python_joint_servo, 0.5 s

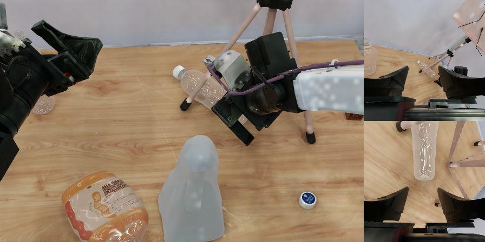R joints 18 107 67 -11 0 -29, 435 -185 58, 59 19 -79, 63 -71 30, 85. L joints -19 80 41 43 2 -35, 420 141 269, 94 -34 6, -31 -76 57, 88. Camera -121 1 707, 65 -5 -76, -7 -100 0
right.servo_j([0.308, 1.874, 1.166, -0.194, -0.005, -0.511])
right.gripper.move(0.085)
left.servo_j([-0.328, 1.405, 0.719, 0.750, 0.029, -0.605])
left.gripper.move(0.088)

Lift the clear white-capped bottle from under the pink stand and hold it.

right.servo_j([0.304, 1.942, 1.200, -0.091, -0.033, -0.512])
right.gripper.move(0.086)
left.servo_j([-0.330, 1.405, 0.719, 0.749, 0.027, -0.605])
